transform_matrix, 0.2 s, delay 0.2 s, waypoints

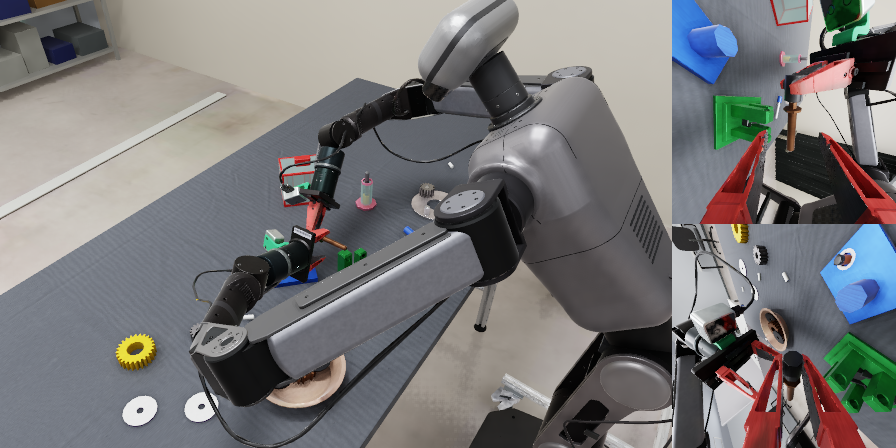R 399 67 153, -20 75 -63, -4 -65 -76, 19. L 350 107 163, -2 -94 -33, -1 -33 94, 52. Camera -140 808 906, 42 -66 -63, -84 -54 0
right matrix: 0.978 -0.045 -0.203 0.399 0.126 -0.651 0.749 0.067 -0.166 -0.758 -0.631 0.153; gripper: 0.019
left matrix: 1.000 -0.009 -0.021 0.350 -0.023 -0.333 -0.943 0.107 0.002 0.943 -0.333 0.163; gripper: 0.052

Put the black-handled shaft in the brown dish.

right matrix: 0.980 -0.046 -0.195 0.400 0.119 -0.650 0.751 0.067 -0.161 -0.759 -0.631 0.155; gripper: 0.000
left matrix: 1.000 -0.016 -0.024 0.350 -0.028 -0.344 -0.939 0.101 0.007 0.939 -0.344 0.160
